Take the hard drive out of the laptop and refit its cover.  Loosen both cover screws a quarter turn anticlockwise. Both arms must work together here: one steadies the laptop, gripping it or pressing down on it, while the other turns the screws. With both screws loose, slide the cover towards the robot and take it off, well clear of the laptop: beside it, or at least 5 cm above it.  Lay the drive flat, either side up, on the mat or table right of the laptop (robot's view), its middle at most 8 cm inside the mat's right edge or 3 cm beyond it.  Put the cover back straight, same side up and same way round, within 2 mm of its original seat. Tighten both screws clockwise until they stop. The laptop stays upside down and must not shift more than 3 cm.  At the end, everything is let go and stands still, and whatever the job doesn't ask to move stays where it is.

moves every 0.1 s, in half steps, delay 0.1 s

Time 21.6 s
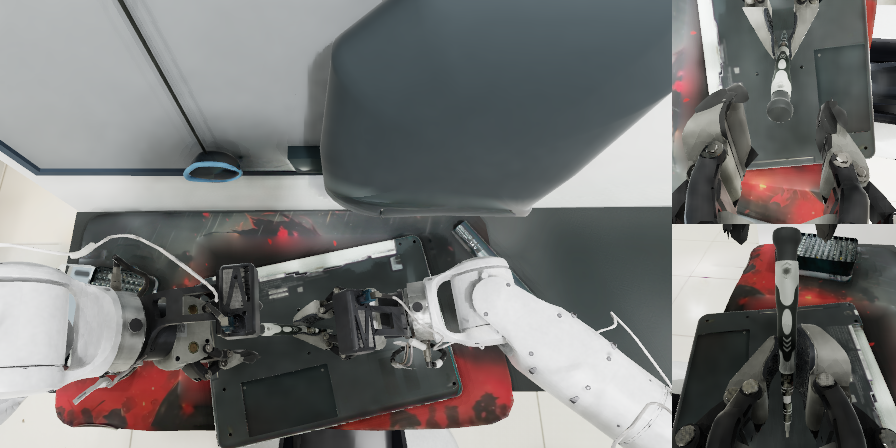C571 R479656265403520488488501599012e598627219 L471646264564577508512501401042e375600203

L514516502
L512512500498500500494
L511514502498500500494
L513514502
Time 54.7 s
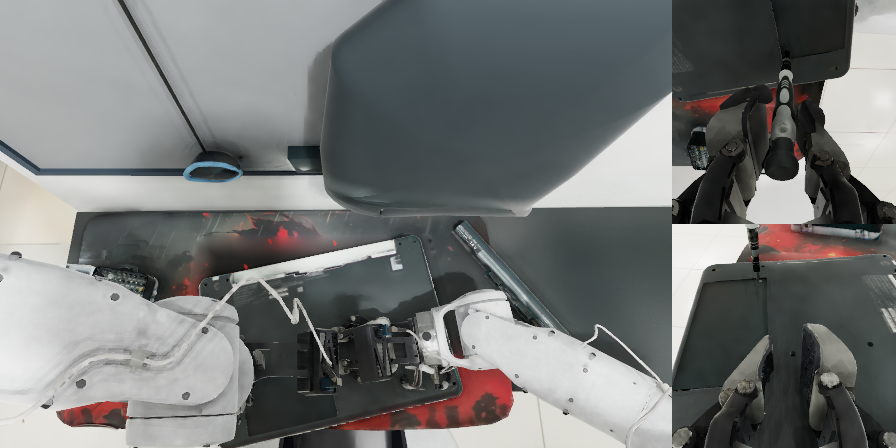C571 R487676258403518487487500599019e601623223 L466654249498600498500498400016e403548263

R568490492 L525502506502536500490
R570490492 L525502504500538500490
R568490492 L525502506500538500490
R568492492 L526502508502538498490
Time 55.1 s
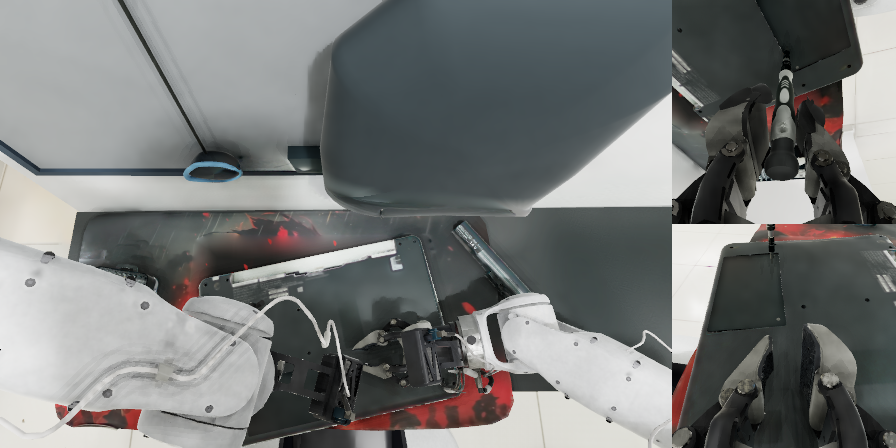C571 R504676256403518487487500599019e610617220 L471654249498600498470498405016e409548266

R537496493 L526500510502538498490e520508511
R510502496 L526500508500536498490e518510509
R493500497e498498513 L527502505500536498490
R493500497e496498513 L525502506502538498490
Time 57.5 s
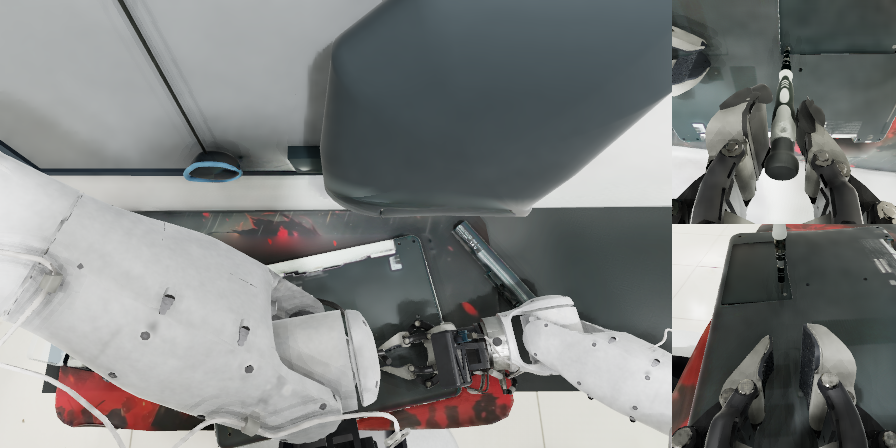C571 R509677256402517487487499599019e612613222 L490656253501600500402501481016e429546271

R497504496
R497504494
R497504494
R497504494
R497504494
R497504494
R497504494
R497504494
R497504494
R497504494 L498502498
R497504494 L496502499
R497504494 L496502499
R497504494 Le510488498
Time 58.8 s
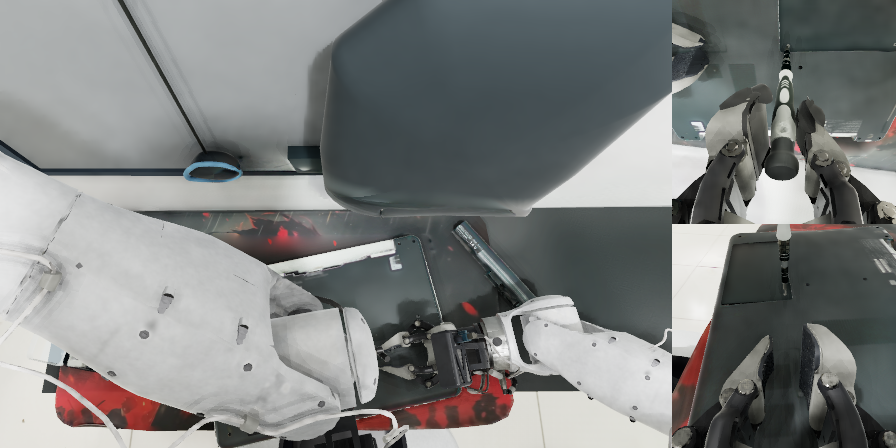C571 R509677256402517487487499599019e612613222 L490656253501600501402502480016e429545271

R497504494 L499500496e510488498
R497504494
R497504494
R497504494 L499500496
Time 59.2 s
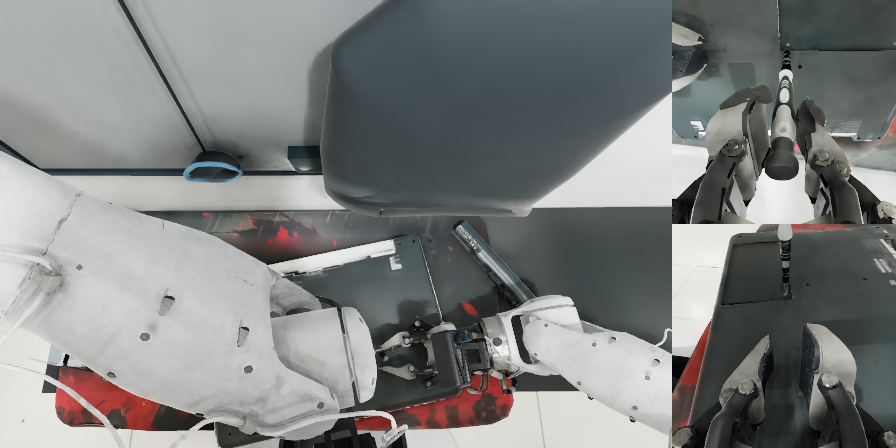C571 R509677256402517487487499599019e612613222 L490656253501600501402502480016e430544270

R497504494
R497504494
R497504494
R497504494
R497504494
R497504494
R497504494
R497504494
R497504494
R497504494
R497504494
R497504494
R497504494 L500502500
R497504494 L500504500
R497504494 L500504500
R497504494 L502506500e520482497
R497504494 L502504500500492500490e522480496
R497504494 L499502504500484502490
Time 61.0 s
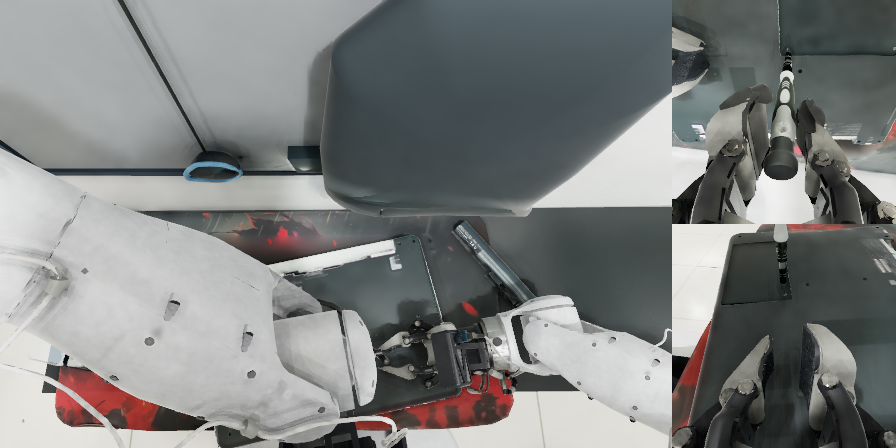C571 R509677256402517487487499599019e612613222 L490656252502600500402502478016e432543270

R497504494 L497502505500506502490
R497504494 L497504505500530502490
R497504494 L496504503500512500490
R497504494 L496502503500488500490e510488496
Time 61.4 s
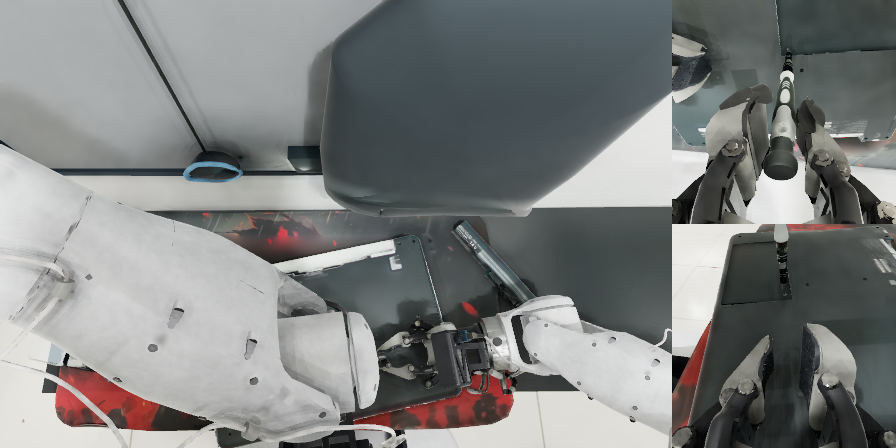C571 R509677256402517487487499599019e612613222 L490656252502600500401501486016e433541270

R497504494 L496502503500488500490e511486496
R497504494 L496502503
R497504494 L496502503
R497504494 L496502503
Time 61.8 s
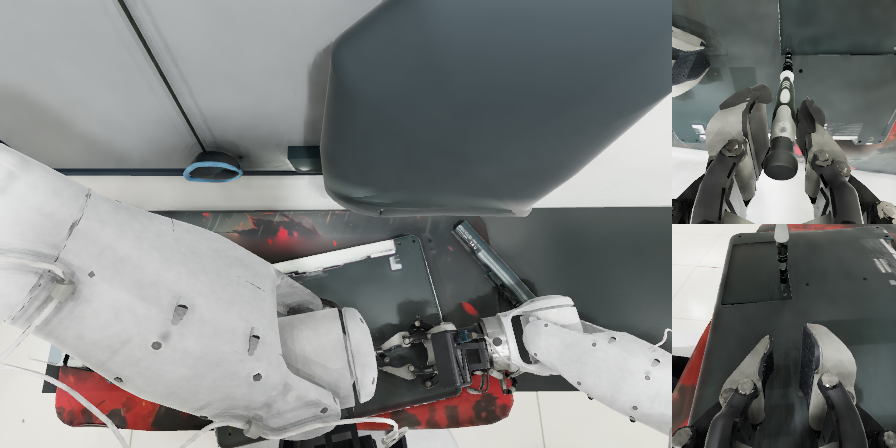C571 R509677256402517487487499599019e612613222 L490656253502600500402502481016e434540269

R497504494 L496504503
R497504494 L498504500
R497504494 L498502500
R497504494
R497504494
R497504494
R497504494
R497504494
R497504494
R497504494 L498502502500486502490
R497504494 L499502504500472502490
R497504494 L499502504500496500490
R497504494 L496502503502524500490
R497504494 L496502501502532500490
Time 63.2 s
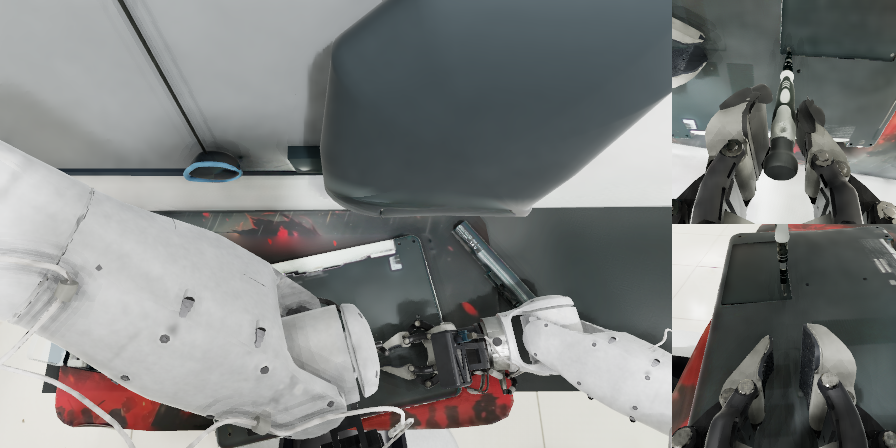C571 R509677256402517487487499599019e612613222 L490656253502600500402502479016e434540269

R497504494 L496502499500532502490
R497504494 L498502500498504502490
R497504494 L498502500498476500490
R497504494 L500502500500482500490e510492498
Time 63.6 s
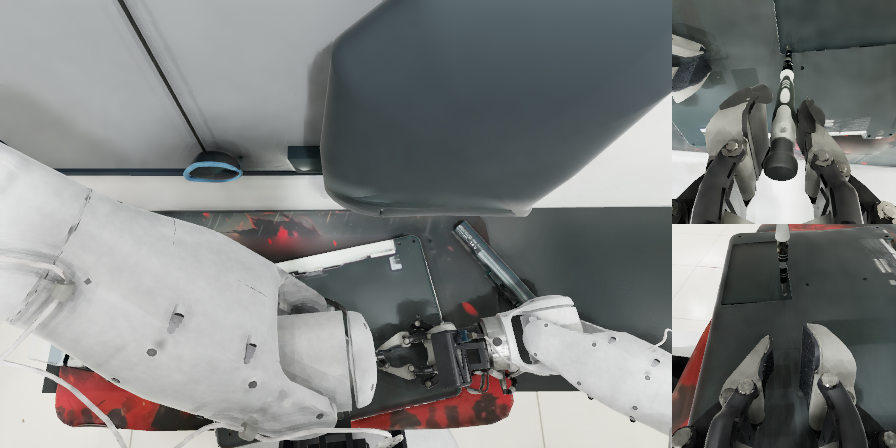C571 R509677256402517487487499599019e612613222 L490656253501600500401501486016e434540269

R497504494 Le512492498
R497504494
R497504494
R497504494
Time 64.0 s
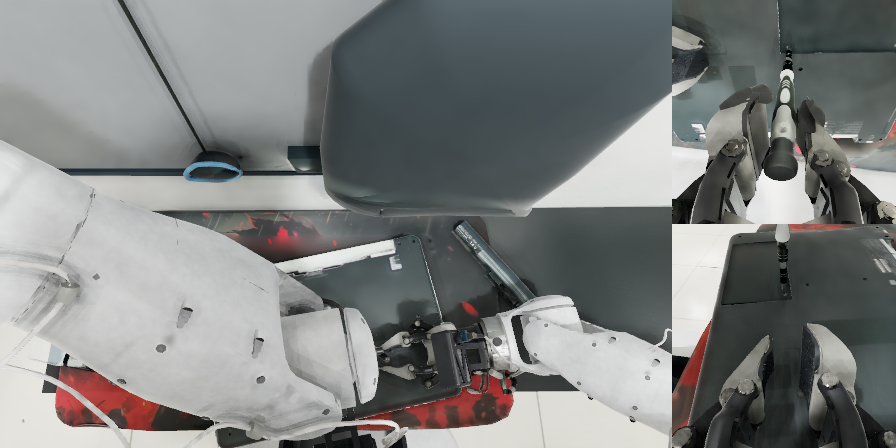C571 R509677256402517487487499599019e612613222 L490656253501600500402501481016e435538269

R497504494
R497504494
R497504494
R497504494
R497504494
R497504494
R497504494
R497504494
R497504494 L498500498
R497504494 L498498498
R497504494 L498496498
R497504494 L500494500
R497504494 L500494500
R497504494 L500496502e506490497
R497504494 Le506492497
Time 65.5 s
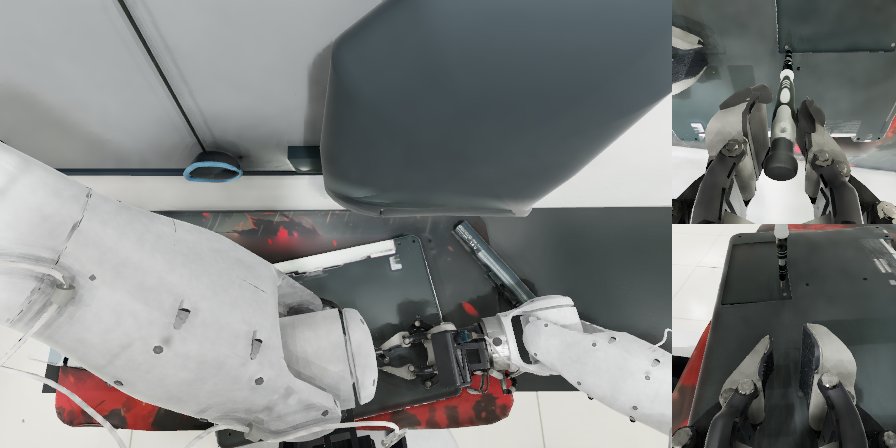C571 R509677256402517487487499599019e612613222 L489656253501600500402501481016e435538269

R497504494
R497504494
R497504494
R497504494
R497504494
R497504494
R497504494
R497504494
R497504494
R497504494
R497504494 L504502501
R497504494 L507502503
R497504494 L505502503
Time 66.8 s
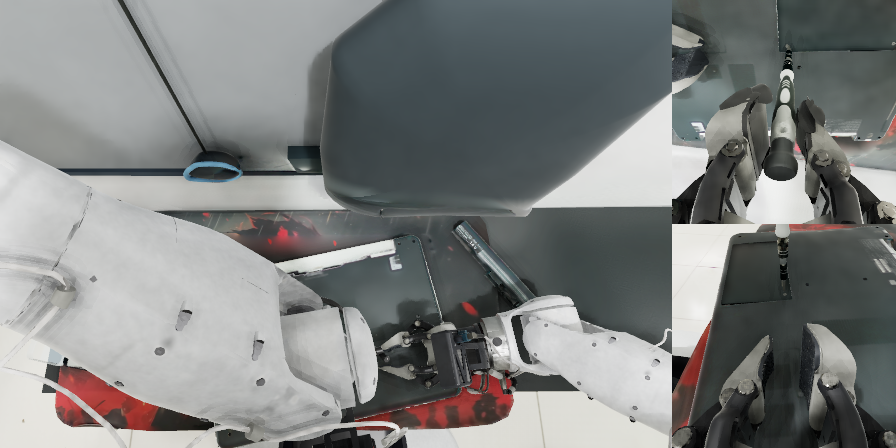C571 R509677256402517487487500599019e612613222 L490656253501600500402501481016e436537268

R497504494
R497504494
R497504494
R497504494
R497504494
R497504494
R497504494
R497504494
R497504494
R497504494
R497504494
R497504494
R497504494 L500500498
R497504494 L497500496
R497504494
R497504494
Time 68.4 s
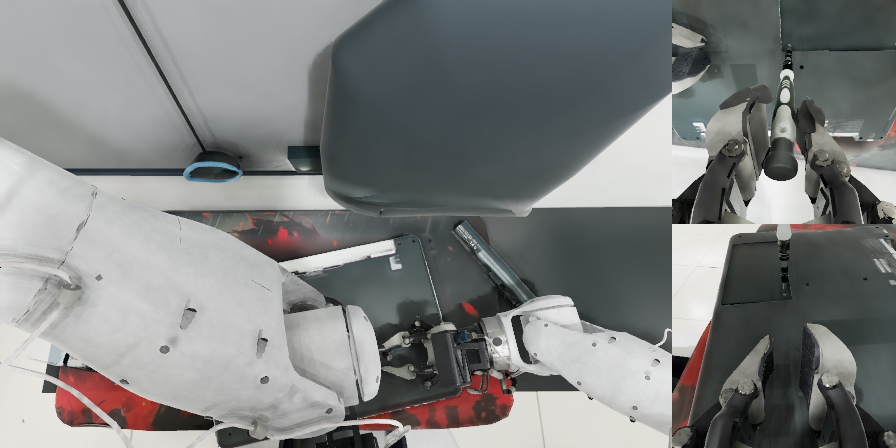C571 R509677256402516487487500599019e612613222 L490656253501600500402501481016e436537269

R497504494
R497504494
R497504494
R497504494
R497504494
R497504494
R497504494
R497504494
R497504494
R497504494
R497504494
R497504494 L500500502
R497504494 L500502502
R497504494 L500504502
R497504494 L502504502
R497504494 L502504502
R497504494 L502504502
R497504494 L502504500e512494498
R497504494 Le512494498
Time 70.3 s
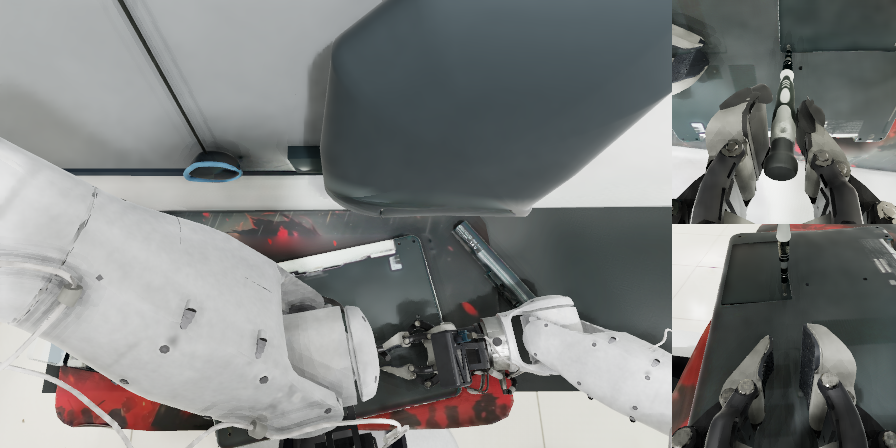C571 R509677256402517487487500599019e612613222 L490656253501600500402501481016e436537269

R497504494
R497504494
R497504494
R497504494
R497504494
R497504494
R497504494
R497504494
R497504494
R497504494
R497504494
R497504494 L498502500500486500490
R497504494 L498502502500472500490
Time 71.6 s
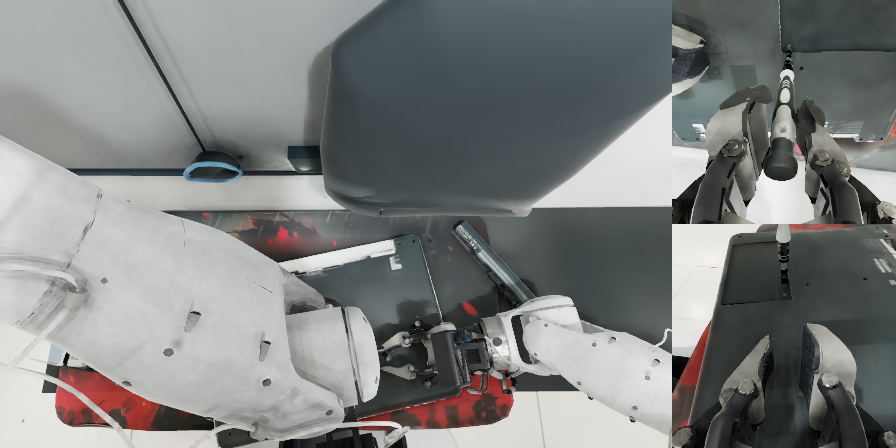C571 R509677256402517487487500599019e612613222 L490656253501600500402501479016e437536268

R497504494 L498502500500494500490
R497504494 L498504498500522500490
R497504494 L498504498500532500490
R497504494 L498502498500534502490
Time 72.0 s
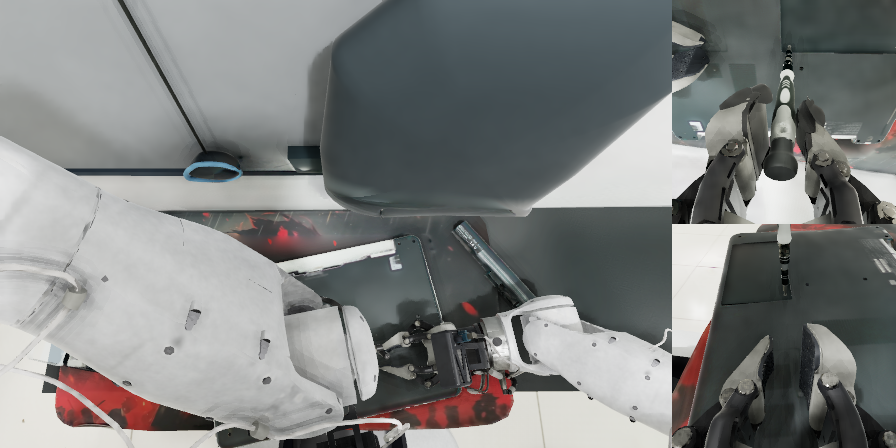C571 R509677256402517487487500599019e612613222 L490657253502600501402502481016e437537268

R497504494 L500500500500506502490
R497504494 L500500500500478500490
R497504494 L502500500500482500490
R497504494
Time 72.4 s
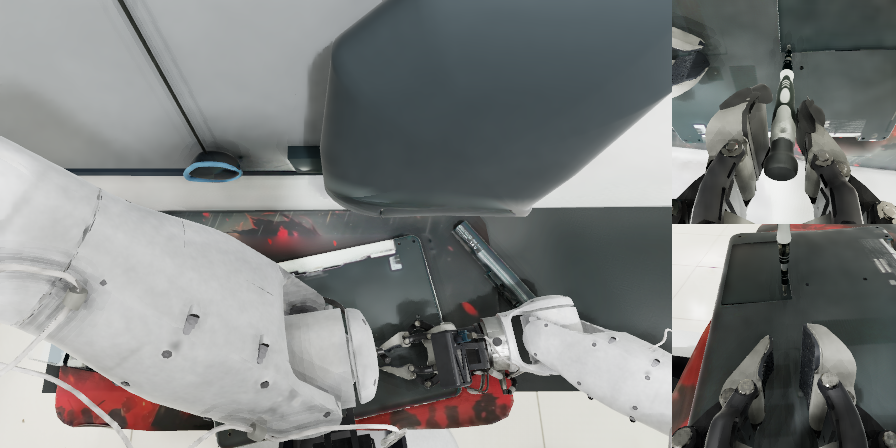C571 R509677256402517487487500599019e612613222 L490657253501600501402501481016e437537268

R497504494
R497504494
R497504494
R497504494
R497504494
R497504494
R497504494
R497504494
R497504494
R497504494
R497504494
R497504494 L500500502500484500490
R497504494 L500500502500468500490
R497504494 L500502502500464500490
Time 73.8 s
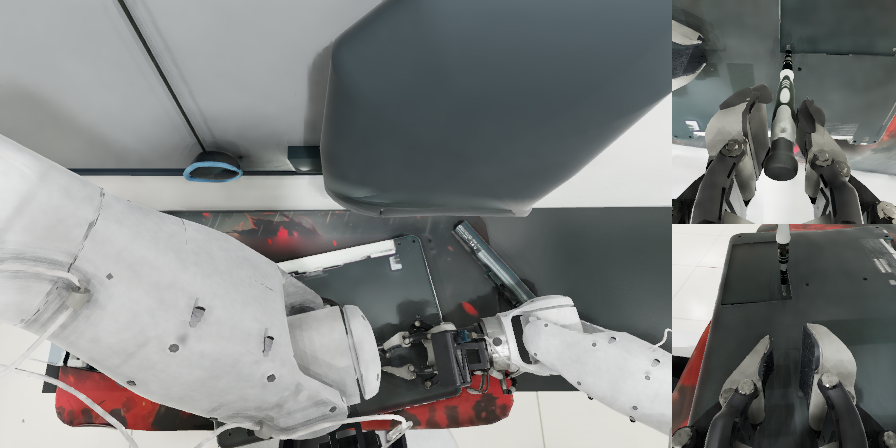C571 R509677256402517487487500599019e612613222 L490657253501600501405501470016e437537268

R497504494 L500502502500464500490
R497504494 L500500502500462500490
R497504494 L500500502500462500490e485514505
R497504494 L500500500500464500490e481518507
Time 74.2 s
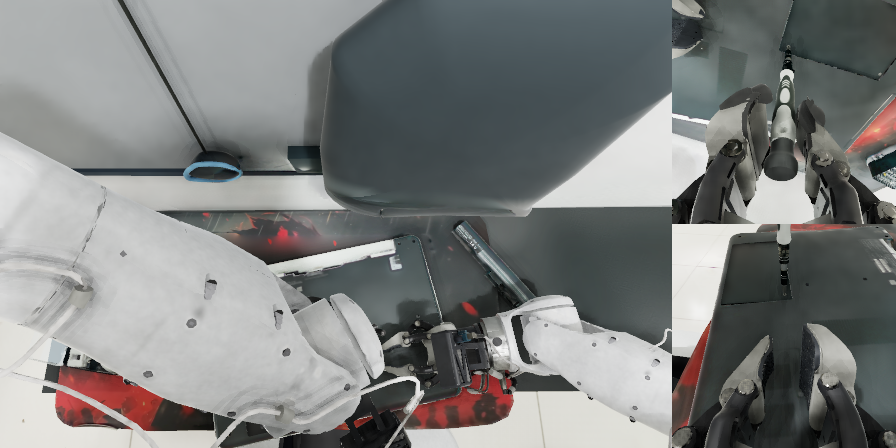C571 R509677256402517487487500599019e612613222 L490657254500600501416501445016e437538269

R497504494 L500500500500462498490
R497504494 L500500500500462498490
R497504494 L500500500500464500490
R497504494 L500500500500464500490
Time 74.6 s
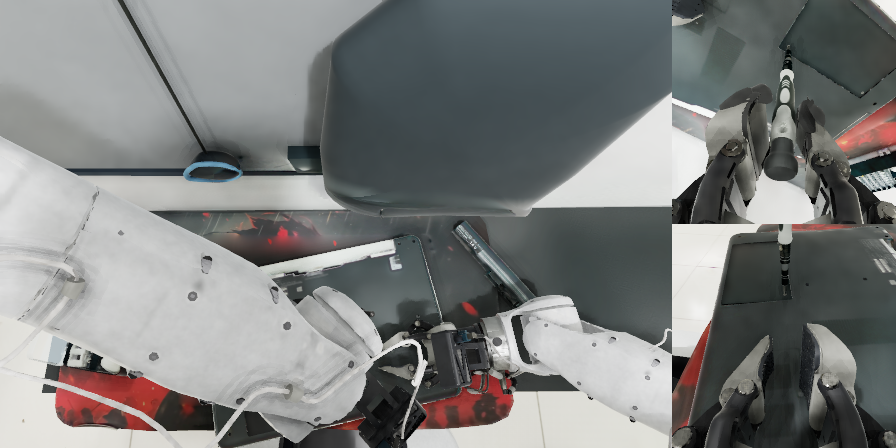C571 R509677256402517487487500599019e612613222 L490657254501600501432501427016e435540270

R497504494 L498500500500462500490
R497504494 L498500500500462498490e479522506
R497504494 L498500502500464498490e479524506
R497504494 L500502498500462500490
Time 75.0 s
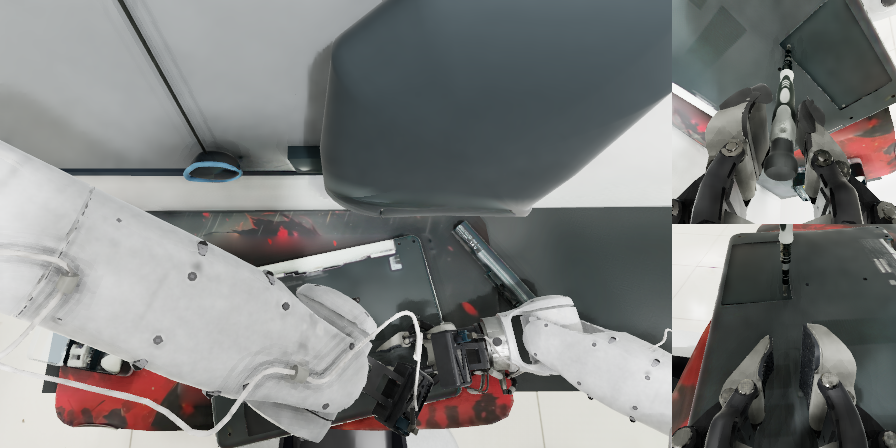C571 R509677256402517487487500599019e612613222 L490657254501600501457501410016e432543270

R497504494 L500500500500462500490
R497504494 L500500500500462500490
R497504494 L500500500500462500490
R497504494 L500500500500464500490e478528504
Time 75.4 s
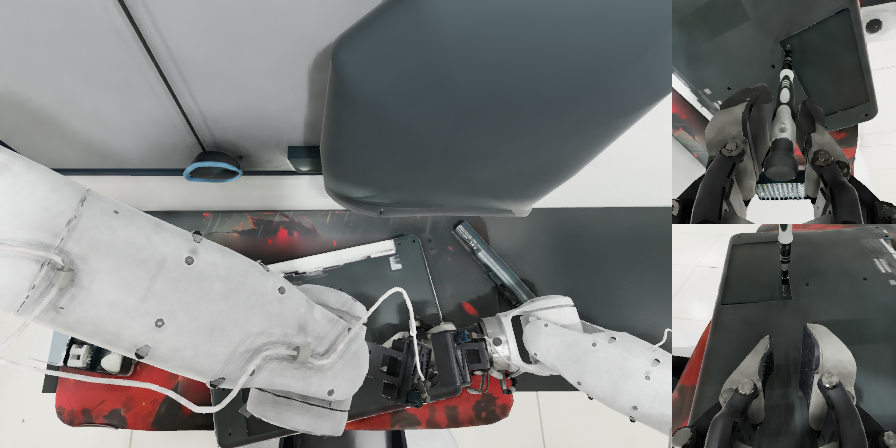C571 R509677256402517487487500599019e612613222 L490657254500600501480501402016e430546271

R497504494 L498500500500464498490e476530504
R497504494 L500502500500462498490
R497504494 L500500500500462500490
R497504494 L500500498500462500490
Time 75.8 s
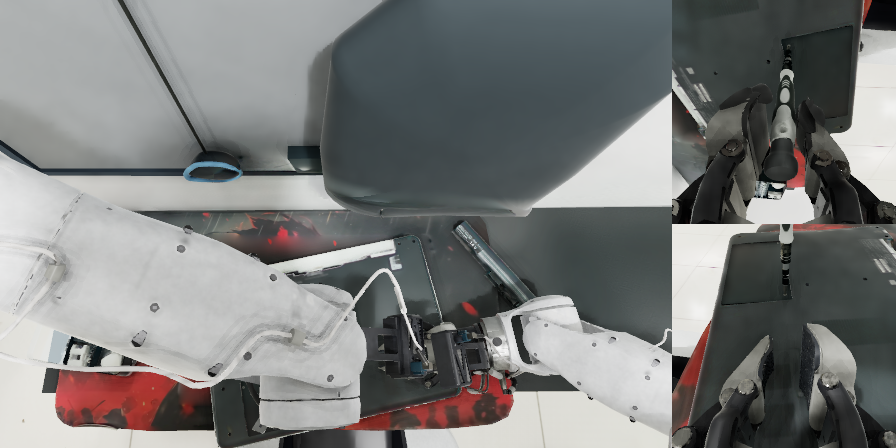C571 R509677256402517487487500599019e612613222 L489657254499600502510502401016e426551272

R497504494 L500500500500462498490
R497504494 L498500500500462498490
R497504494 L500500500500462500490
R497504494 L500500498500464500490e480534499
